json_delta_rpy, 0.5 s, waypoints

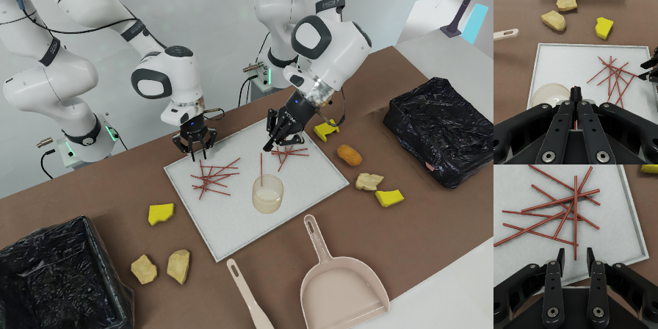R 315 -98 45, 33 -9 -94, -25 -97 0, 33. L 487 48 222, 8 -68 -73, -99 -11 0, 2. Camera 906 -237 961, -46 24 -85, 46 89 0

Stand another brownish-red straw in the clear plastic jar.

{"right": {"position": {"x": 0.0, "y": -0.1, "z": 0.0}, "rotation": {"roll": 0.0, "pitch": -0.1, "yaw": 0.0}}, "left": {"position": {"x": 70.7, "y": -62.0, "z": 34.0}, "rotation": {"roll": -16.2, "pitch": -1.0, "yaw": 3.2}, "grip": 0.00}}
